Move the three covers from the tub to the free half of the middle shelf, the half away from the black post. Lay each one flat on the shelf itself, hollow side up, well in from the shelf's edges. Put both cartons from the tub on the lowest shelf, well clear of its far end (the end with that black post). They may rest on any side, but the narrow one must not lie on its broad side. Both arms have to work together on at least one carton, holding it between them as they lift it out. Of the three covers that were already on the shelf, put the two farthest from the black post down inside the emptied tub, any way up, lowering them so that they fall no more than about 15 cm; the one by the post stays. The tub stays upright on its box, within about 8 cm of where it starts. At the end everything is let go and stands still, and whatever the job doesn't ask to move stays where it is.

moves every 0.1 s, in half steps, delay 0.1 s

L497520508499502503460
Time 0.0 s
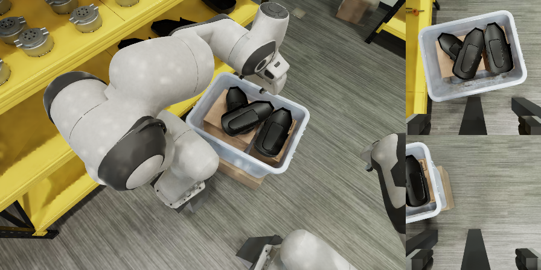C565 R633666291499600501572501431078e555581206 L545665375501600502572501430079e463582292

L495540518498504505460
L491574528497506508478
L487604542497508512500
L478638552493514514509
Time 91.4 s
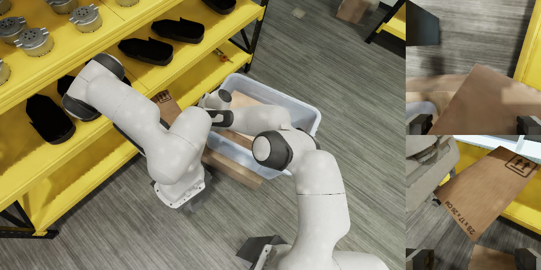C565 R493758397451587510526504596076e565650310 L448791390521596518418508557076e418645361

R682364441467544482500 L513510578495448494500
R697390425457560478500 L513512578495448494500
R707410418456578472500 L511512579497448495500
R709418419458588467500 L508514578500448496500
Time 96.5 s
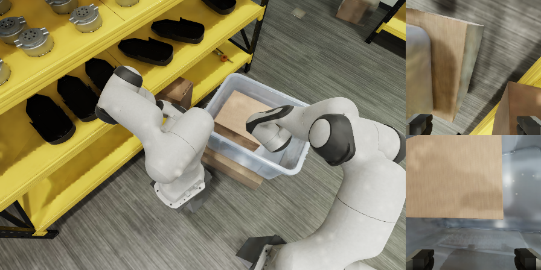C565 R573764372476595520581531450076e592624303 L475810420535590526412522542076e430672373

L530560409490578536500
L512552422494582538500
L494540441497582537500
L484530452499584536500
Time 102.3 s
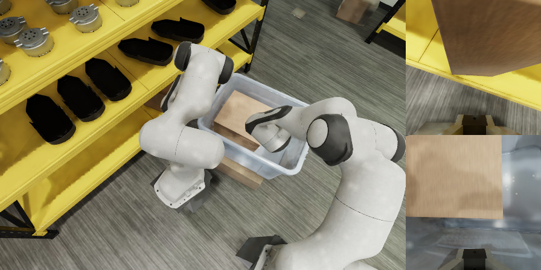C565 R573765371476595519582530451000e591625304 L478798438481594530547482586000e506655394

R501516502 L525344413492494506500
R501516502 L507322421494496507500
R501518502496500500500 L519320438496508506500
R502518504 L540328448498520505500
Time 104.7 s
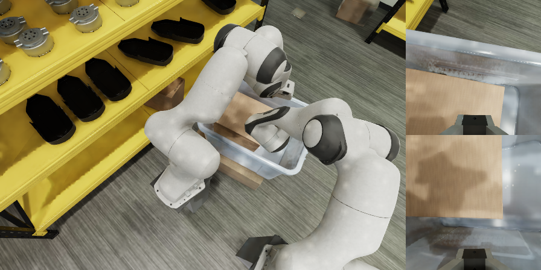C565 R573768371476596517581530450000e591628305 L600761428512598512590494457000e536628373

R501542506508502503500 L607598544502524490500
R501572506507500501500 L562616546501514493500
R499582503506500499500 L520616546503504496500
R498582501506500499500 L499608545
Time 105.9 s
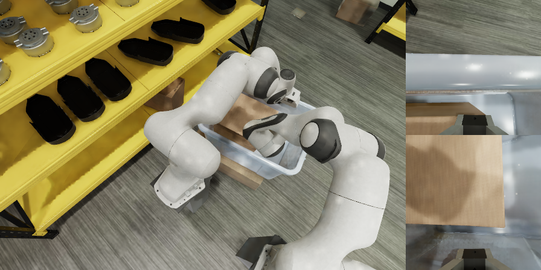C565 R573782372475595521580532450000e594641308 L612782433518598511584491447000e539654378

R501502493 L506502504
R498502492 L506498499
R497500493 L505496497
R497498495 L501496497
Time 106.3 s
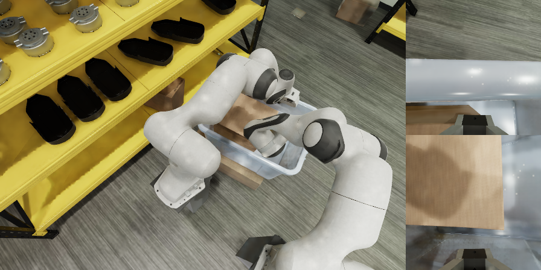C565 R574782372475594521580532450000e596642308 L613782433519598511584490447000e538655378

R498498496 L498496496
R501498497 L496498497
R501496497 L496498497
L496498497
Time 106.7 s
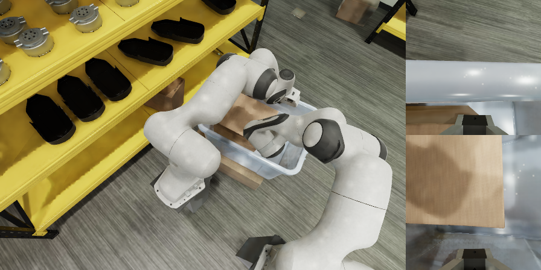C565 R573782372475594521580532450000e596642308 L613782433519598511585490448000e538656378

L496498497
L496498497
L496498497
L496498497
L496498497
L496498497
R500514500 L496514500497500504500
R500530500 L495530503
R499556498500498500500 L496556506494500505500
R498580501 L496578511492500506500
R500596504 L502588514493500503500
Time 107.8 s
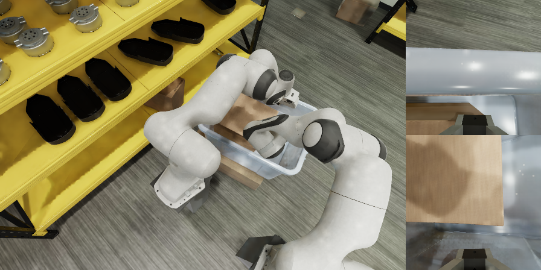C565 R573786369475595520581532450000e596645309 L611788432515599508585491449000e538660378

R502604514 L509592518
R504598518 L514582516
R504588522 L516572515
R504564522 L516548515
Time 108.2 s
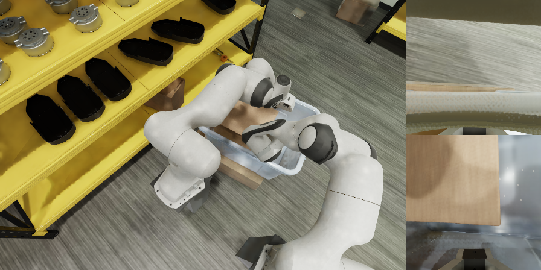C565 R573796369474595519580532450000e596652309 L611798433514599508586491450000e538669377

R502544523 L516528515
R506530531505498497500 L510516506
R510522535505498496500 L505508497
R513522538 L500506491
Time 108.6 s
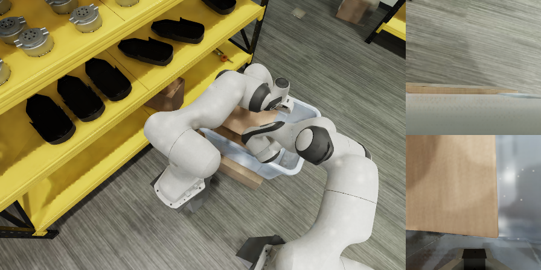C565 R574798370475595521580532449000e596656309 L611801433515599508586491450000e538674376

R513524538 L498506486
R507526530 L496506486
R504526522 L495504489
R502526519 L495504489
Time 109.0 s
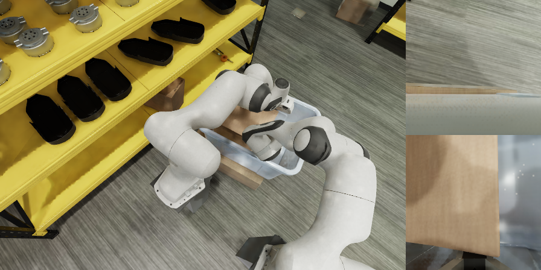C565 R575798372476595521581532451000e595657310 L611801433516598508586491449000e538674376

R502526519 L493504490
R502526519 L493504490
R502526519 L493504490
R502522519 L493504490
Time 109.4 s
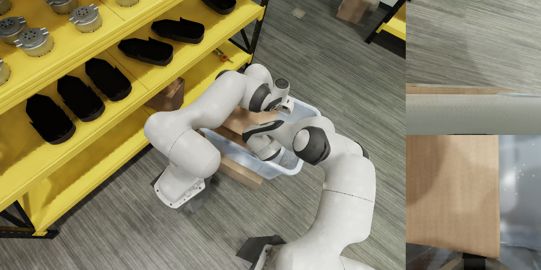C565 R575799372475595520581532451000e594658310 L611801432516598508586491449000e538674376

R503514521 L494504492
R505506520 L494504492
R507498519 L494504492
R507494519 L494504492
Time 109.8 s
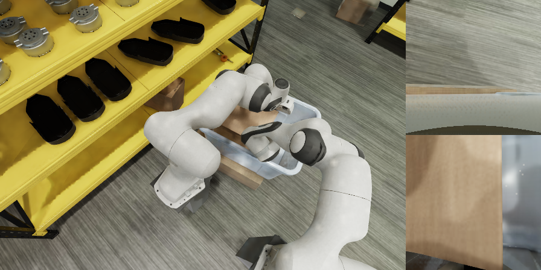C565 R574802373475595520581531451000e593660310 L611801432516598508585491448000e538673376

R507494519 L495504494
R509494518 L495504494
R509494518 L495504494
R509494518 L495504494
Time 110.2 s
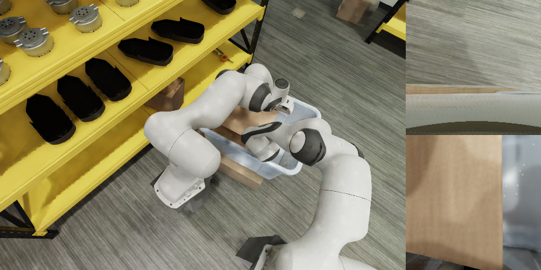C565 R574802373475595520581531451000e593660310 L611801432516598508585491448000e538673377

R509494518 L495504494
R509494518 L495504494
R509494518 L497504493
R509494518 L497504495
R509490518 L492502488494498501500
R508488516 L489498481491500504500
R507484514 L483496473487500506500
R506480513 L482492466484500508500
R505472511 L481486460480500509500
R507464510 L479482455479500512500
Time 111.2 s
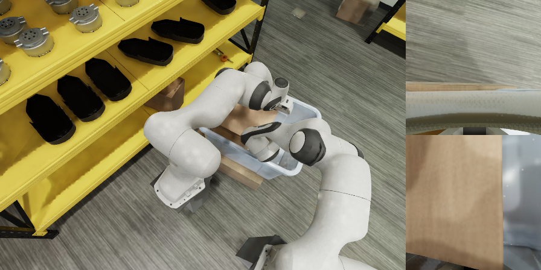C565 R573802371475595519581531451000e593660310 L610799431514599505585490448000e537670378

R506448508506502499500 L479472450476502514500
R505432506506502499500 L477464447475502516500
R515408508510502502500 L483448450479500517500
R526384512511502504500 L492432455484498517500
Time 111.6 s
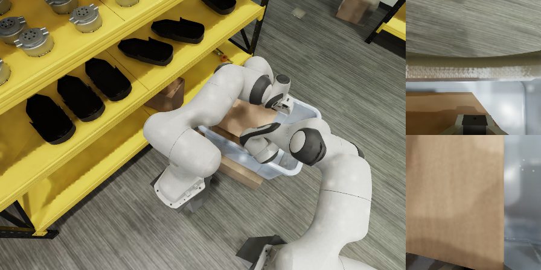C565 R571801369474595517582531451000e595657310 L607795428509600497585491448000e537664379

R543360515514502507500 L504412463490496516500
R556344516515498508500 L513398467495494518500
R563336517514496507500 L519392471497492517500
R567336515513494505500 L521392470498490514500
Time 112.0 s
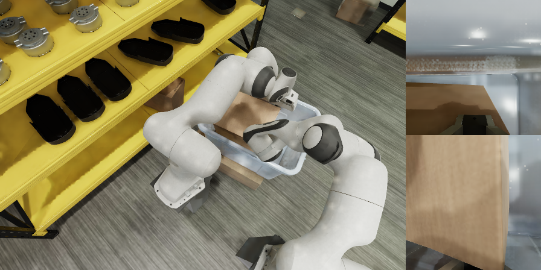C565 R574787369469593520579537451000e601646307 L610780427504600496585494448000e537652379

R563338517511492499500 L522396472496490511500
R560342518509492496500 L518402474495490509500
R545360521503492483500 L507420472488492499500
R534378520496494473500 L499434470481494489500
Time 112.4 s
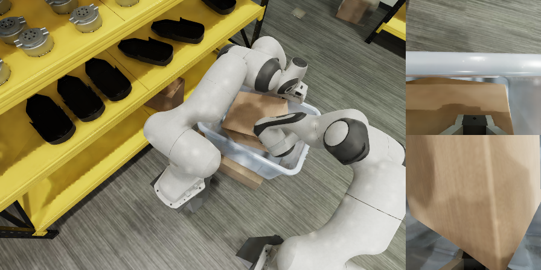C565 R579773369467592520579538453000e602634304 L614766429504600497586494450000e536643378

R521400521492496464500 L490454469475496479500
R507414528489498459500 L483466473471498472500
R493434537491498458500 L475486479471500467500
R491452542491498458500 L472502482473500466500
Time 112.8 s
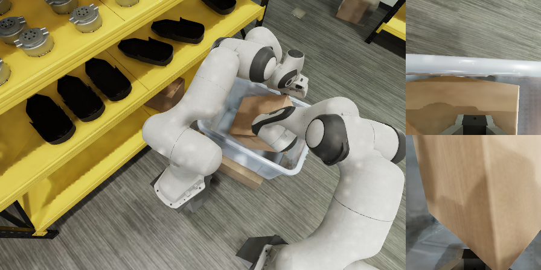C565 R579765369483598509585520452000e585623303 L612760429518598487585478452000e529638382

R488474545493500461500 L467516487474500468500
R489490552494500463500 L468526493477500469500
R481506562498500472500 L460538504479500474500
R474520572500500478500 L451544514483500477500
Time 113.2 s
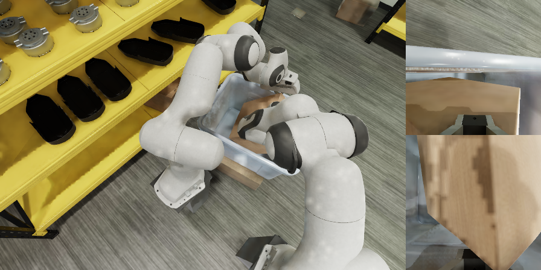C565 R570764371502600500588499452000e561624303 L604762431533592477580460454000e516641389

R462526578505500487500 L439542525487498486500
R455526583508500494500 L429538533493498494500e458526520
R448522587511500499500 L423534539496498500500e468516513
R444518588511502504500 L420532542498498505500
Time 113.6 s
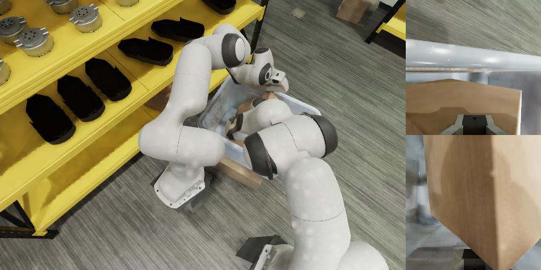C565 R559768377504600500588496453000e552630303 L594767436536590476578457455000e509644393

R444526584512502506500e502562519 L419536543498500510500
R444532582513502509500 L415538545499500512500
R452536576513502509500 L423540543500500513500
R463538571514502511500 L429542542500500513500
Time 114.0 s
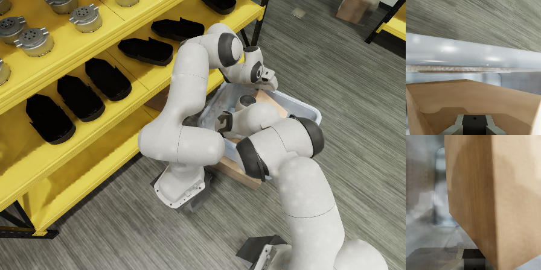C565 R546772384501600503588501453000e549637304 L582771443533592479580461454000e506645394

R475538565511504510500 L442542536500500513500
R486538560511504510500 L451542532499500512500
R495538555511504508500 L456544529499500512500
R501538553509504509500 L456546529499500512500
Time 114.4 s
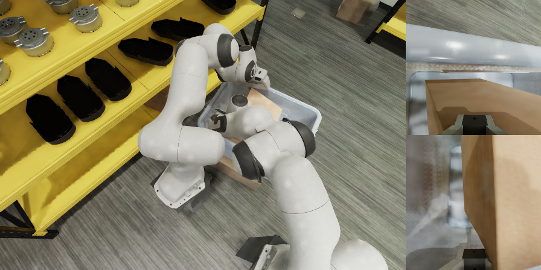C565 R536776389496600506588506454000e548644305 L574775447530593480582465455000e504646394

R503538547509506509500 L460546532501500511500
R504536540508506507500 L463546533501502511500
R509524518507506506500 L479534541500502509500
R512512497504506505500 L497520546500502509500
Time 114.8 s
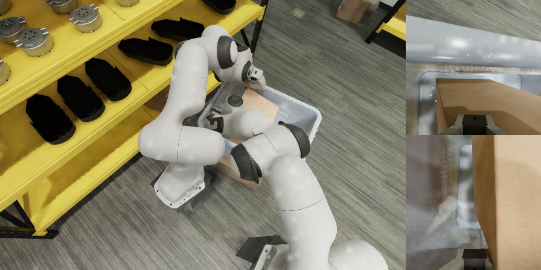C565 R531779392494599508588510454000e547649306 L569778450527594481583467455000e504648395

R518484491504506503500 L504492542499502507500
R519458489502506504500 L509466542501502506500
R517426485502506504500 L510436544504500505500
R517400479499506503500 L508408545504500505500
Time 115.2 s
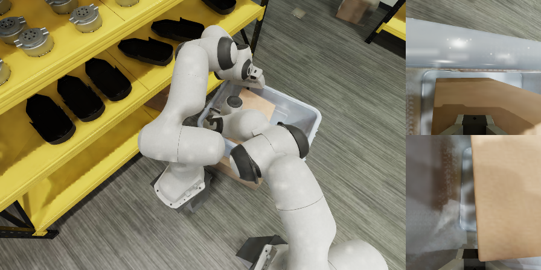C565 R530776394493599511588511454000e547646305 L570775452526594478582467454000e504646394

R518386474497506504500 L506394541504500505500
R518384467496504502500 L501390535504498505500
R527418459496500497500 L490418516500484513500
R536454454499496494500 L479450499495472522500
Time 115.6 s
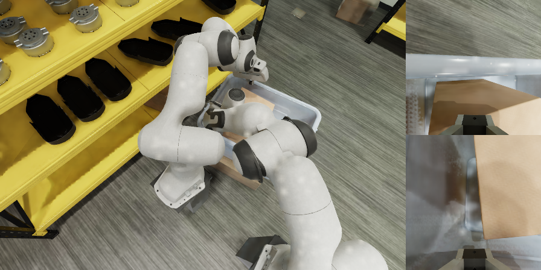C565 R531762395493599513588513454000e548638304 L571762454524595478583468455000e505639393

R550486452503490488500 L467474482491458533500
R560506454506484484500 L460490472491448542500
R570512456509478482500 L457492465495436551500
R574512456511474481500 L458488458500430555500
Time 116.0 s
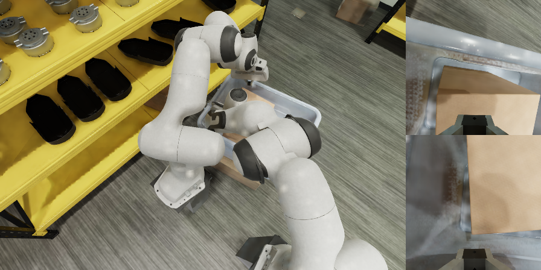C565 R536763392498599516591509459000e547634303 L566763447513596475595480475000e508632390

R577512457510472484500 L458482453509422556500
R580514458509472487500 L459478451517420554500e590432433
R581514457506470490500 L458480449528416544500e587432426
R584516458504470494500 L460482448536414538500
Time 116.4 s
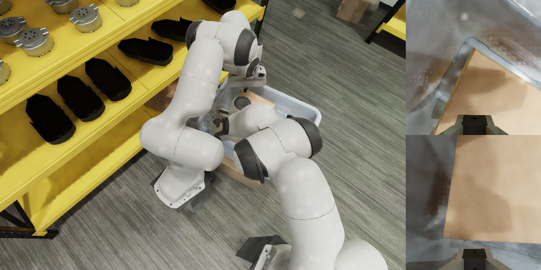C565 R545766389503598522596503473000e550634304 L558764436494598479599509514000e518625383

R586514457500470500500 L460486444541410525500
R582514459496468502500 L461490441542408513500
R580508458494466505500 L463492440538406502500
R576500460492466506500 L463492440536406492500
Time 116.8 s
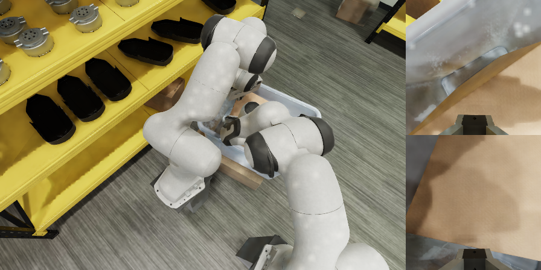C565 R559770386502598521600500491000e560634307 L549766422491599493577512563000e527618374

R572494455492466506500 L466488441531406485500
R568488452494464505500 L468486442525404484500
R566488449500466504500 L473482442516406482500
R563488446506468504500 L480482443508410481500
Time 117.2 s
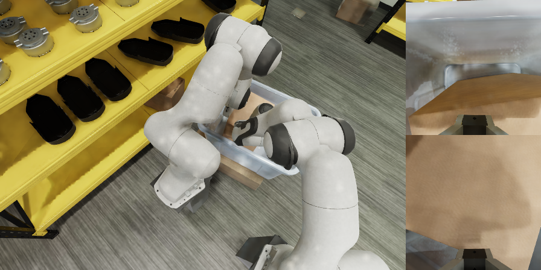C565 R568772384498598519600501506000e571634308 L541767411496600501544501590000e527615373

R552490456520476504500 L490486460502424481500
R541490465529482504500 L496492478499438485500
R527490472531488505500 L508496498498456487500
R518492476529492506500 L518498509499468489500
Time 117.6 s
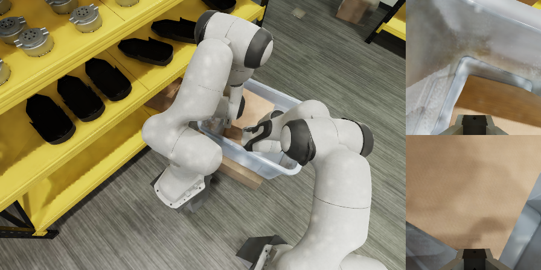C565 R576772381496595530599500515000e581635309 L535767400501600498512501599000e521614375

R508494479520494504500 L527498520501478493500
R501494479511496504500 L532496525504486494500
R498490481504496503500 L536496529506490493500
R497488484 L536496529506492493500
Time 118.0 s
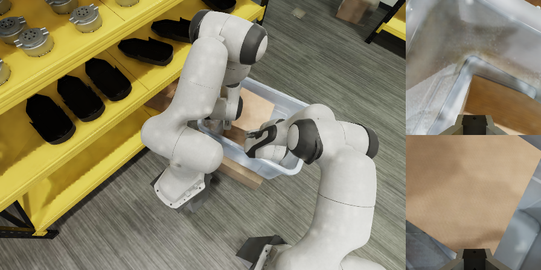C565 R578773381494593537599499516000e585637309 L534767399502600497506503600000e519614377

R499486483 L534496530506492495500
R501486484 L532496531506494495500
R503488483 L530498530505496496500
R504488485 L524500526
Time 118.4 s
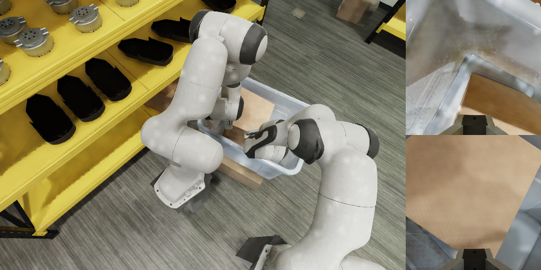C565 R577773380493592538598500518000e585636309 L536766401504600499504501600000e519614377

R502488490 L515502517
R500488496 L508504507
R497492499 L502506499
R497496499 L500508496
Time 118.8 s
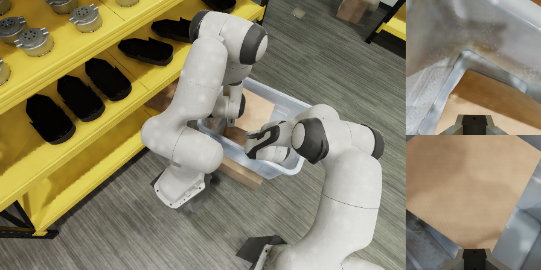C565 R578771379493592538598500518000e587635308 L538766403505600500503500600000e519614377

L498506496
R500504500 L499506498
R500506500 L499506498
R501504502 L500506500
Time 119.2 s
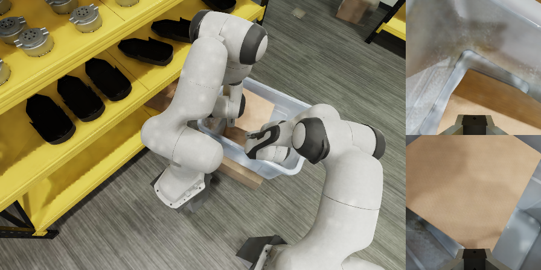C565 R577770378493592538598500518000e587634308 L538766403505600499503501600000e519614377

R501504502 L500506500
R501504502 L498504501
R501504502
R501504502
R501504502
R502504504
R502504504502500499540 L499500503500500500540
R500504504502500499540 L498500501500500500540
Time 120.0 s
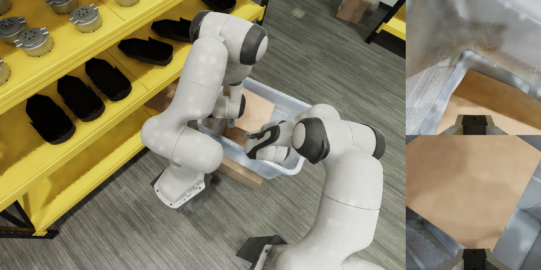C565 R577771378493592537598500518008e587634308 L538766403505600499503501600009e519614377

R500504504502500499540 L498500501500500500540
R500504504502500499540 L498500501500500500540
R500504504502500499529 L500500500500500500530
R500502504502500499516 L500500500500500500516
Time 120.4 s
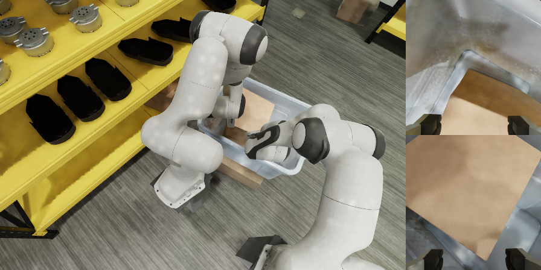C565 R577771378493592537598500518075e587634308 L538766403505600499503501600074e519614377

R500502504
R500502504
R499502503
hold
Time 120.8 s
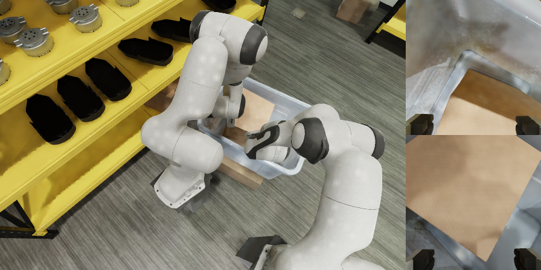C565 R577771378493592538598500519075e587635308 L538766403505600499503501600074e519614377

hold
R503506505501496502500 L496506497500494500500
R506512508501490502500 L494512492500488500500
R510522513503482501500 L490522487500480500500
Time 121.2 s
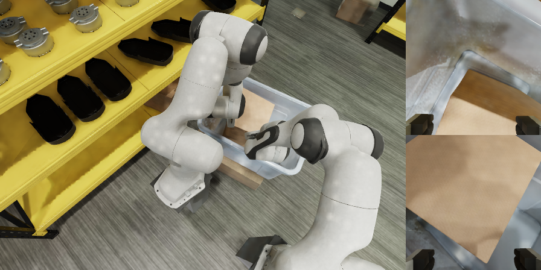C565 R577771379493592538598500520075e587636308 L537767403504600499501501600074e519615378

R516530515503476501500 L490528485502476499500
R515546513504480503500 L493544486501480497500
R511558510502486504500 L499558489501484497500
R504566509500492504500 L503568496500490496500
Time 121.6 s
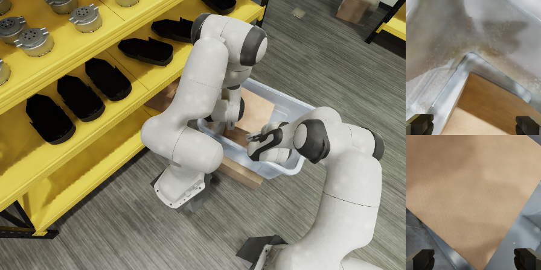C565 R579777380490592539596498529075e590642309 L535772400503600500493501600074e520620380

R497568508500496504500 L505572502500492496500
R495560509 L508566503500494496500
R495552509 L509558505502496495500
R496530511 L512536506502498495500
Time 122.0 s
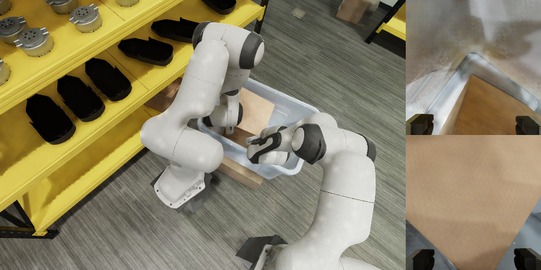C565 R579787380489592538595499530075e592650310 L534782400502600499490501600074e520628384

R497512512 L512518506502498495500
R492500517 L519504507501500493500
R490492520 L525496506501500493500
R486492522 L529496506501500493500
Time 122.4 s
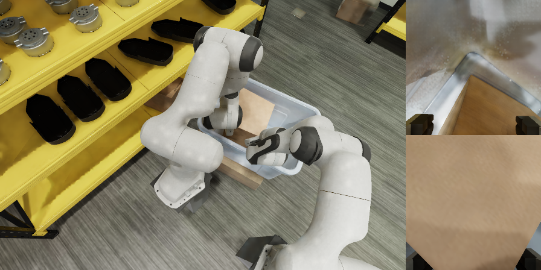C565 R579790381489592538595499530075e592654310 L535784400502600500490500599074e521632385

R482494524 L536496505
R485496516 L534496506
R488498512 L534496506
R490498507 L531496505
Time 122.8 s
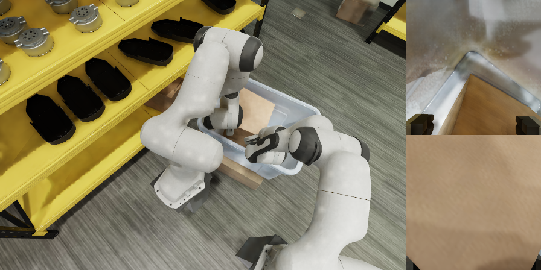C565 R578789383489591539595499530075e592654310 L535784400503600500490500599074e521632385

R490498507 L530496503
R490498507 L530498503
R490498507 L530498503
R490498507 L528498502
R493498508 L518498500
